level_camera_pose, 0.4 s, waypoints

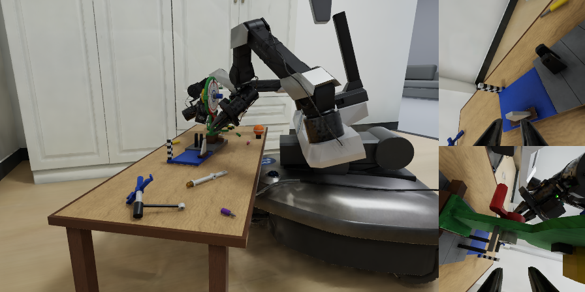R -70 167 1167, 6 8 -99, 24 -97 -7, 28. L -17 189 994, -72 64 -28, 40 71 58, 20. Camera 600, 0 25 97, 100 0 0
R483542542506508401524403493028 L496547499428564472540571558020

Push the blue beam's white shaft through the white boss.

L487548477442571459550570551021
